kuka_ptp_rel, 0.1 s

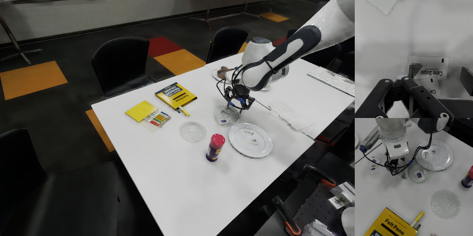R joints -20 41 7 -112 -13 153 -107, 586 -135 19, -2 -2 -100, -98 -20 2, 67. Camera 249 528 618, 53 -45 -72, -59 -80 7

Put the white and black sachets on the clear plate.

PTP_REL {A1 -0.28, A2 -0.03, A3 0.19, A4 -0.08, A5 0.14, A6 0.14, A7 -0.22}
GRIP(66.9)
